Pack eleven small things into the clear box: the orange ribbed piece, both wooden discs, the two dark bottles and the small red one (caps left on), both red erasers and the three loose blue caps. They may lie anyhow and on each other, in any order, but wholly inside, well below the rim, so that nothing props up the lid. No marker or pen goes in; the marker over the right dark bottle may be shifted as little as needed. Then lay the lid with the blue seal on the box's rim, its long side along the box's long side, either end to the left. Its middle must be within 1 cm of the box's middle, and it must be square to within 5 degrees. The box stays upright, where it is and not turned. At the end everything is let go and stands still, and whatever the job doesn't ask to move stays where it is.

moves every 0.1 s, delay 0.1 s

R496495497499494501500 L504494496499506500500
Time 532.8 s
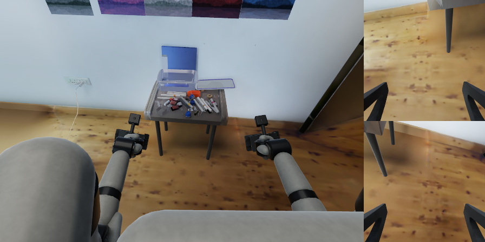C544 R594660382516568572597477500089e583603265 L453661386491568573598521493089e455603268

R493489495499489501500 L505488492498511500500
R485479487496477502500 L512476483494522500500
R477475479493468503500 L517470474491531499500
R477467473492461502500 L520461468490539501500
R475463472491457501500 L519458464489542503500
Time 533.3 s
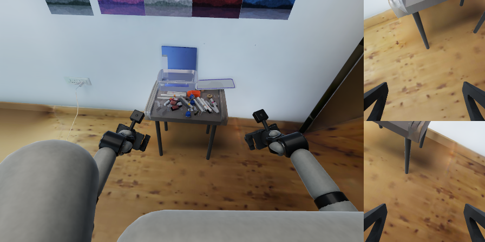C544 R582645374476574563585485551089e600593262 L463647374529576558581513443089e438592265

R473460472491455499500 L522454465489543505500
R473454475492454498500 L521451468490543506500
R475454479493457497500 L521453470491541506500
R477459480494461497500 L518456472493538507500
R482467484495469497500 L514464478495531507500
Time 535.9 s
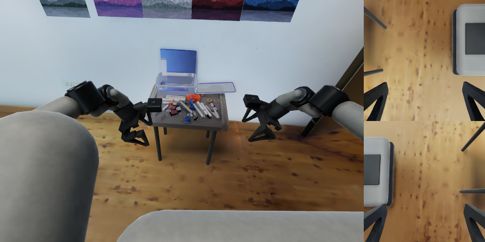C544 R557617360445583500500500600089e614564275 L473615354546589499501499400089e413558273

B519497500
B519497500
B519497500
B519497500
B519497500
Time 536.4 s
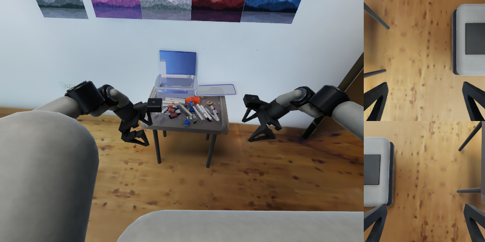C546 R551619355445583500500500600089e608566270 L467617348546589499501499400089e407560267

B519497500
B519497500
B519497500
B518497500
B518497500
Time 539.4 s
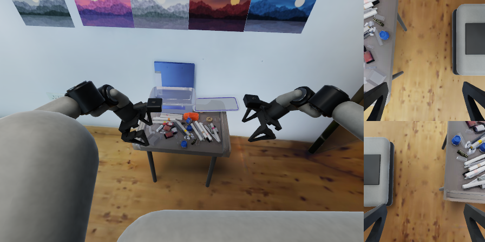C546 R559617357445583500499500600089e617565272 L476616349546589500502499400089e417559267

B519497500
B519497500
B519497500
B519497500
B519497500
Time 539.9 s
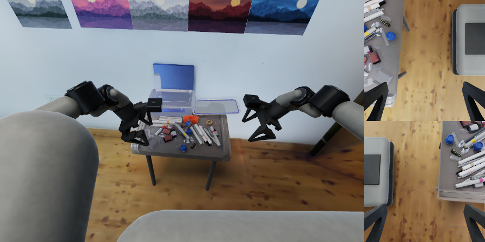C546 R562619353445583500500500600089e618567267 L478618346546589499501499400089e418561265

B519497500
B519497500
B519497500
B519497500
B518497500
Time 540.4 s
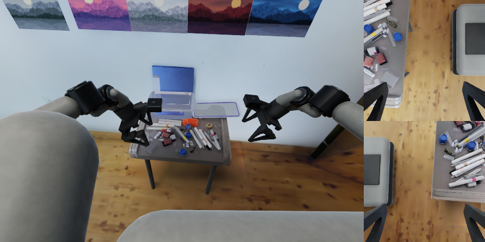C545 R559617356445583501501500600089e615564270 L475616350546589499500499400089e415559269

B518497500
B518497500
B519497500
B519497500
B519497500
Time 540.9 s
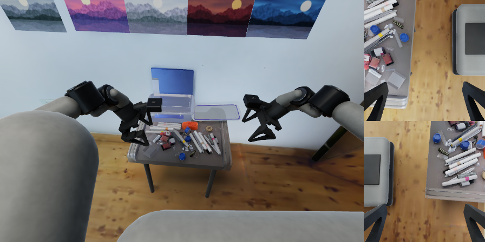C545 R560617354445583501501500600089e616564268 L477616348546589499499499400089e415559268

B519497500
B519497500
B519497500
B519497500
B519497500
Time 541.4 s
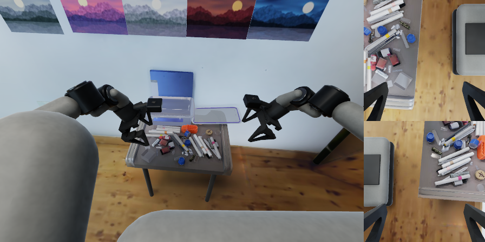C546 R559618357445583501502500600089e614565271 L475616352546589499499499400089e414559271

B519497500
B518497500
B518497500
B518497500
B519497500
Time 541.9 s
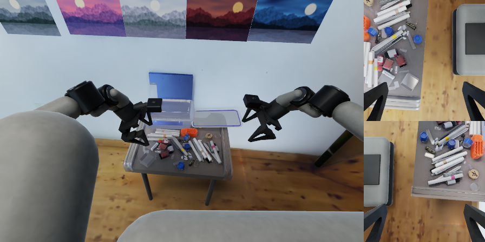C545 R559615356445583501501500600089e615562270 L475613350546589499500499400089e414556269

B519497500
B519497500
B519497500
B519497500
B519497500
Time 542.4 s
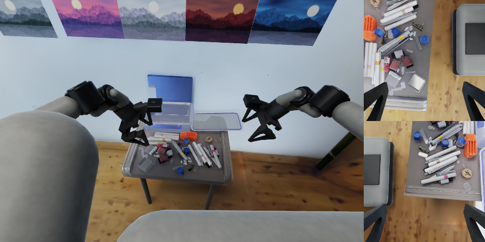C545 R558617357445583500501500600089e615564272 L475616351546589499500499400089e414559270

B519497500
B519497500
B518498500
B518498500
B518497500
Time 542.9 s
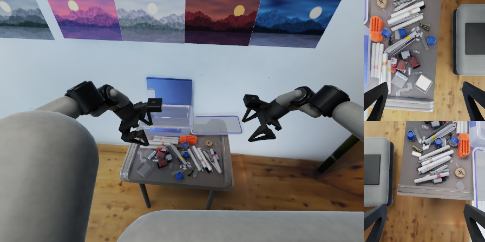C545 R558622354445583501501500600089e614569268 L474620348546589499500499400089e413564267

B519497500
B519497500
B519497500
B519497500
B519497500
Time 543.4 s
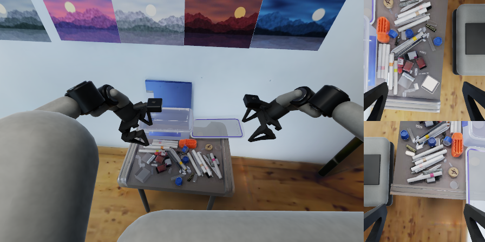C544 R557617359445583501501500600089e613564273 L474616354546589499500499400089e413559273

B519497500
B519497500
B519497500
B518497500
B513498500
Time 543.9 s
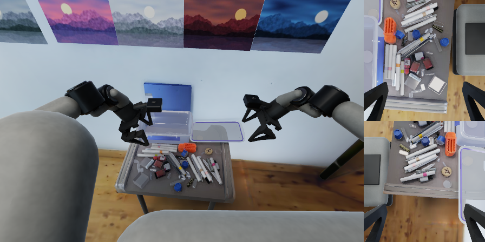C545 R560619357445583500500500600089e617566271 L477617350546589499501499400089e416560268

B509498500
hold
hold
hold
hold
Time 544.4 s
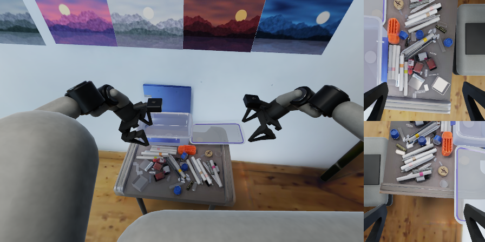C545 R556618358445583501502500600089e612565272 L472616352546589499499499400089e411559273

hold
B505500499
B510501498
B515502497
B517502498
B518503497
B518503497
B518504497
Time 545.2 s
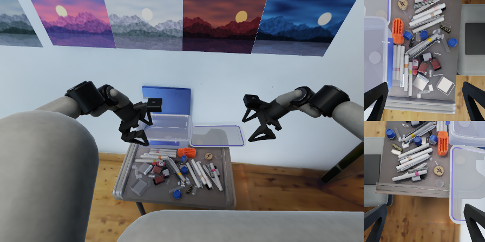C545 R557619356445583501502500600089e612566270 L473617351546589499499499400089e411560271

B518504497
B518504497
B518504497
B518504497
B518504497
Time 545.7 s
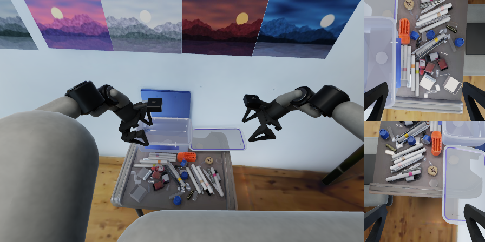C545 R558617356445583501501500600089e614564270 L474615350546589499500499400089e413558269

B518504497
B518504497
B518503497
B518503497
B518503497
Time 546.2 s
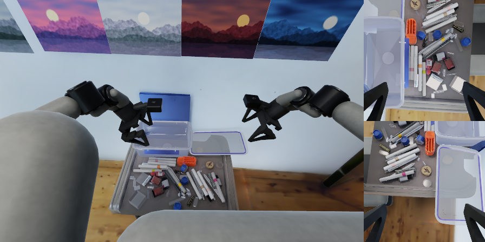C544 R556618358445583501502500600089e612565272 L472616352546589499499499400089e411559272

B518504497
B518504497
B518504497
B514503498
B509502499
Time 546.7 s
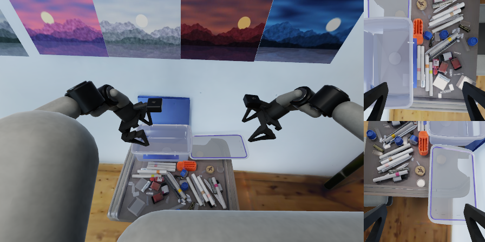C545 R557617357445583501502500600089e613565270 L473616352546589499499499400089e412559270

hold
hold
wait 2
R500507500e500507499 L500507500e500507500
R500514500e500514500 L500514500e500514500
R499519498e501518500 L501519499e500519501
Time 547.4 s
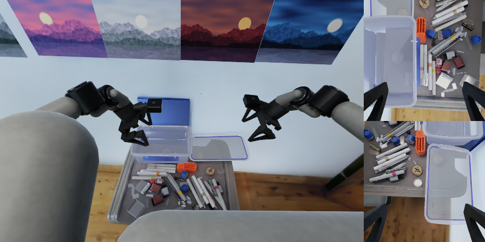C545 R557619356445584501501499600089e612566270 L473618350546589499499500400089e412561270

R499520498e503520500 L500519500e498520502
R500517500e506521501 L500517502e496520503
R500513500e507517501 L500512502e496516503
R501513500e508517501 L500512502e495516503
R501509499e509513502 L499508502e494513504
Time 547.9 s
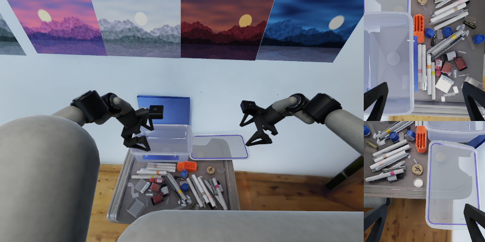C545 R556624356445583500500500600089e612570270 L474622349546589499500499400089e414564267

R501507500e508511502 L499507501e494510503
R500510500e508513502 L499509501e495513503
R500508500e508512502 L499507502e495511504
R500513499e507517502 L499513501e495516503
R501517499e507519501 L500515501e495518503
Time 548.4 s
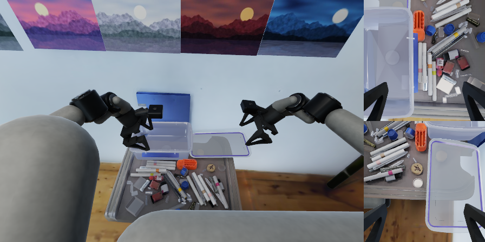C544 R554622357444583500500500600089e609568271 L471620351546589499499499400089e411563269

R501514499e507516501 L500513501e496515503
R501513500e507516502 L500513501e495516503
R501509500e508513502 L500509502e495512504
R501514500e508517502 L500514501e495517503
R501510500e507513502 L499509502e495512503
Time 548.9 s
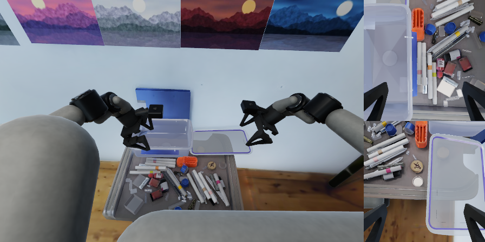C545 R556625355444583500500500600089e611572269 L473624349546589499499500400089e414566268

R500514500e507517502 L499514501e496516503
R501517500e507518502 L499517500e496518503
R501512500e508514502 L500512500e495515503
R500515499e508518502 L500515501e495518503
R500511499e507514501 L500510501e495513504
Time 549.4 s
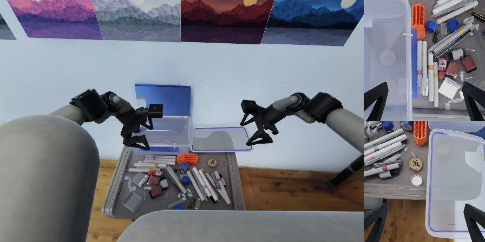C545 R555628350445583501502500600089e609573263 L472626345546589498498499400089e411568264

R500509499e507511501 L500508501e495510503
R500505499e507507501 L499504501e495506503
R500504499e507507501 L499503501e495505503
R500504500e507507502 L500504501e495506503
R501504500e507507502 L500503501e495507503
R501505499e508507502 L500504501e495507503
R500505499e508508502 L500505501e495507503
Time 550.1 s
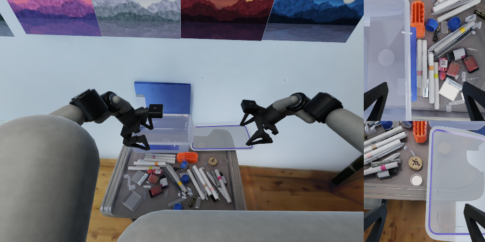C545 R557623356445583500500500600089e612570270 L474622349546589499499499400089e414564268

R500505499e508508502 L500504501e495507504
R501505499e508509502 L499505501e494507504
R501505500e509509502 L500505501e494508504
R501507500e507509502 L499506501e495509503
R501504500e507506502 L500505500e496507503
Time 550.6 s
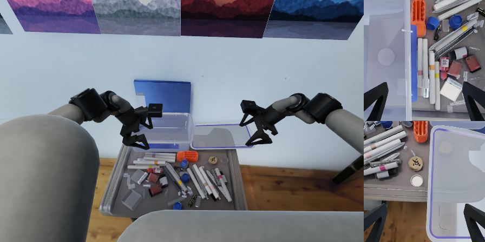C545 R558626354444583499499500600089e614573268 L475624347546589500500500400089e416567265

R501503500e507506502 L501504500e496506503
R500504500e507506502 L501504500e496506503
R501504500e507507502 L500504500e495507503
R501504500e508507502 L500504501e495507503
R501504500e508507502 L500504501e495507504
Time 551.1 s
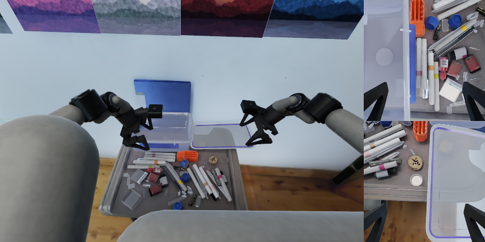C545 R558626354445583500499500600089e614573268 L475625347546589499500499400089e416567265

R501504500e508507502 L501503501e495506504
R501503499e508506502 L500502501e495506504
R501503499e509506502 L500502501e494506504
R501502499e509506502 L500502501e494505504
R501502499e509506502 Le494505504
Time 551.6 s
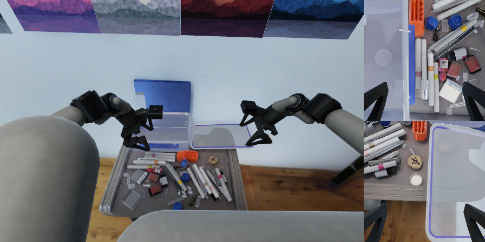C545 R558627354445583500500500600089e614573268 L475625347546589499500499400089e417567265

R501502500e509505502 Le494505504
Re509505502 Le494504504
Re509505502 Le494504504
Re509505502 Le494504504
Re509505502 Le494504504
Re509505502 Le494504504
L501504492500496504460
L503507484500493508460
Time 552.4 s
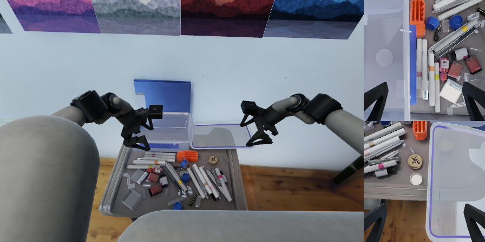C545 R558627354445583500499500600089e614573268 L475625347545590500503499400074e417568264

L507516466498487514466
L507526452496482519486
L509534447495482520500
L508535454496482520500e516512514
L508528469498485515500e518514517
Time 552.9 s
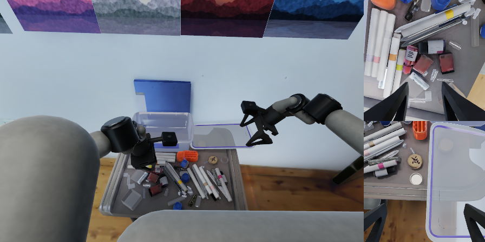C545 R558627354445583500499500600089e614573268 L478640323512599501532497405039e419570264

L505522481498489511500
L501517490499492507500
L504514489499496504500
L501508494499498502500
L500505495
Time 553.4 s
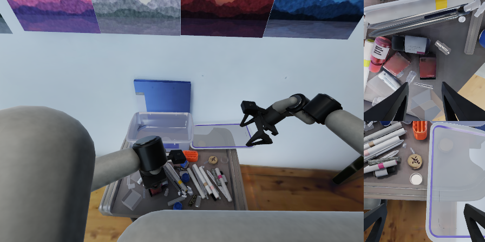C545 R558627354445583500499500600089e614573268 L480648317501600499543499410039e425575268

L499502498
L500502498
L500502498
L500502498
L500502498
L500502499
hold
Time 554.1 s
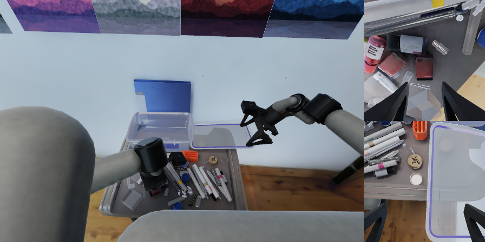C545 R558627354445583500499500600089e614573268 L480648316500600499544499410039e426577268

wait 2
L500507500
L499513501500498501500
L500519501
L502521502
L501518503
L501514503
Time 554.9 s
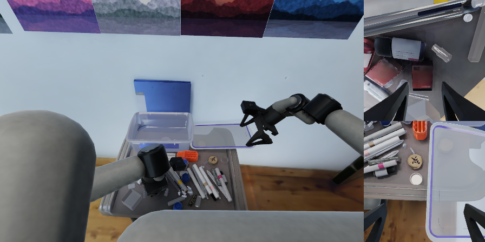C545 R558627354445583500499500600089e614573268 L480656315499600497545498411039e427580267

L501510504
L500508504
L500504505
L500501504
L501500505
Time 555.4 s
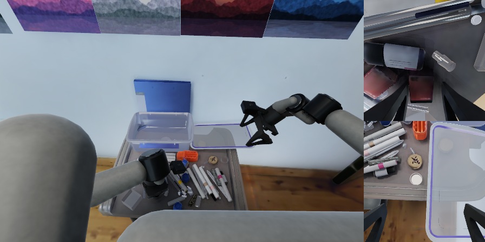C545 R558627354445583500499500600089e614573268 L480659315499600497545498411039e428582266

L500500505
L500500504
L500500504
L500501503
hold
hold
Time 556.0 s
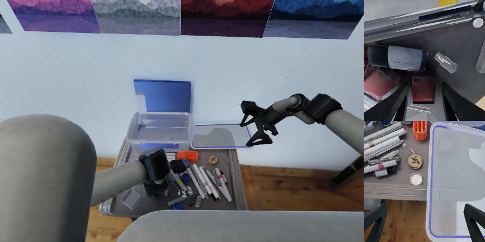C545 R558627354445583500499500600089e614573268 L480659316500600498545499411039e428583266

hold
L500501500500500499461
L500501500500500500461
L500501499500500500476
L500501499500500500476
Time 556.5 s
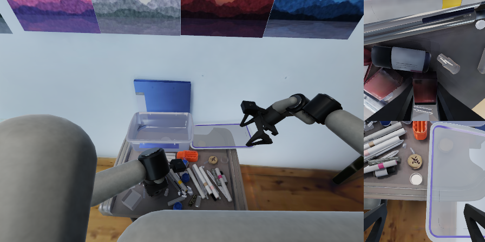C545 R558627354445583500499500600089e614573268 L480659317500600499545499411025e427581267

L499501499500500500476
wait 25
L500493500
L500485500
L498469506500501500490
L496457511500503500490
L490453532501508499490
L485457549501512499490
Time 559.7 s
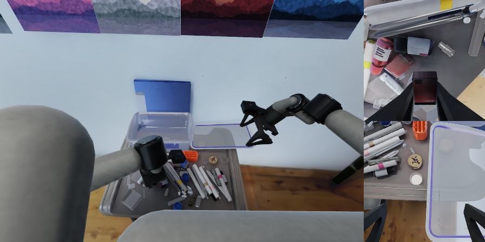C545 R558627354445583500499500600089e614573268 L479641325502600500537499407025e425569272

L480463559502513499490
L480466561502513499490e499457520
L480475563501513499490e505469520
L481480565501512499490
L485493565501512498490
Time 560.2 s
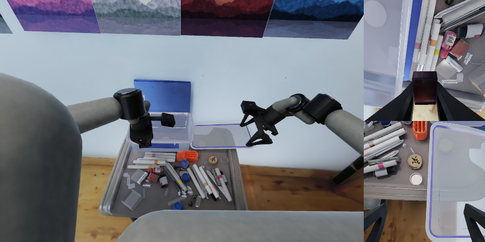C545 R558627354445583500499500600089e614573268 L468629356505600500515499401025e426555283

L486501564500512498490
L491520546500508498490
L499536530500505498490
L506546512499504498490
L507549501
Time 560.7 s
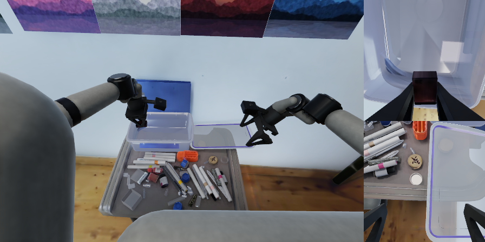C545 R558627354445583500500500600089e614573268 L463643373507600499504499400025e435562291

L506540499
L504531502
L503521502
L503514502
L503507502
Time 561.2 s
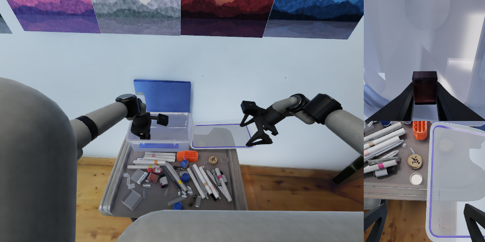C545 R558627354445583500499500600089e614573268 L464655373507600499504498400025e440569292

L502502503
L501500502
hold
L500500502
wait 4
L500501500500500501523
L500501500500500500523
L500502499500500500520
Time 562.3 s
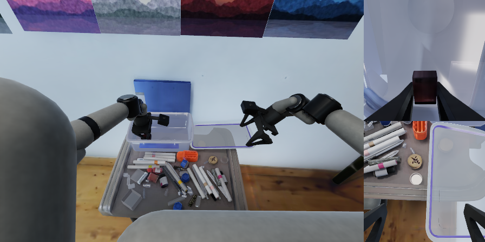C545 R558627354445583500499500600089e614573268 L464655373507600499503499400044e441569292

hold
hold
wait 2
L500494500
L500486500
L498469500
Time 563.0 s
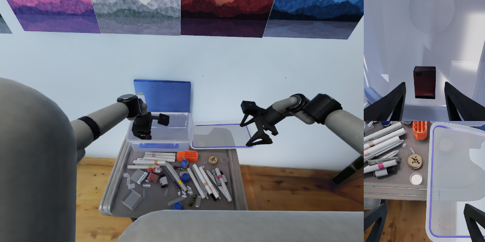C545 R558627354445583500499500600089e614573268 L465651374507600500503500400046e438566291

L497455499
L501448490
L505448479500498502500
L516472456498498502500
L523491442499497502500
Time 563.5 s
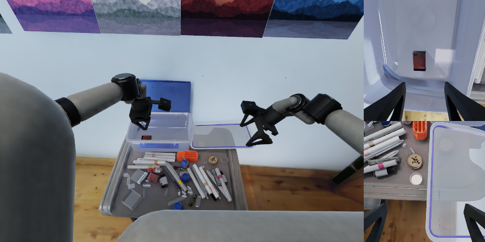C545 R558627354445583500499500600089e614573268 L471628363505600502505501400046e430557287

L528508433498497502500
L527512434498497502500
L526514439499497502500
L527517440499497502500
L527521441499498501500
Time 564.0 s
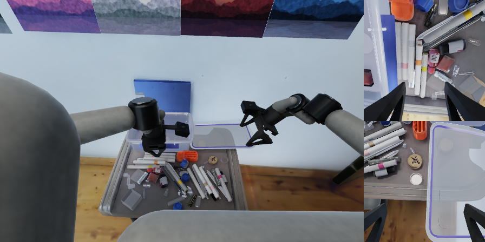C545 R558627354445583500499500600089e614573268 L484634333502600500510500401046e426558280

L528522443499498501500
L528520447
L528518451499499500500
L523515462
L520513467500499500500
